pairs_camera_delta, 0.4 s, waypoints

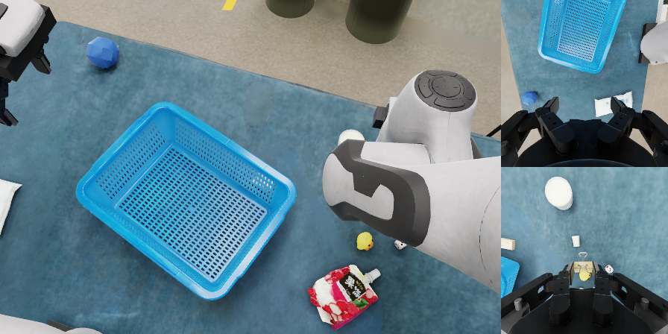R 229 46 829, 2 42 91, 98 18 -10, 30. L -319 -105 661, -1 41 91, -34 86 -39, 85. Camera 892, 0 -42 -91

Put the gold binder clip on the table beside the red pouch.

R: position x=+97 y=-1 z=+75 rotation rx=-0.5 ry=-1.5 rz=-1.0 grip=-30 | L: position x=+0 y=+0 z=+0
